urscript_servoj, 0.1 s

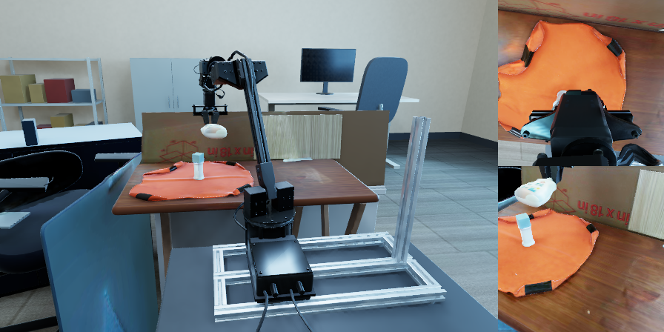R joints 16 26 -27 3 92 7, 382 105 143, 0 1 -100, 13 -99 -1, 11. Camera -575 108 316, 95 -11 -30, -12 -99 1
servoj([0.2783, 0.4545, -0.4751, 0.0555, 1.6021, 0.1205])
rq_move(203)

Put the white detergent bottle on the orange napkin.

servoj([0.2137, 0.3801, -0.3051, 0.0465, 1.5106, 0.0586])
rq_move(255)
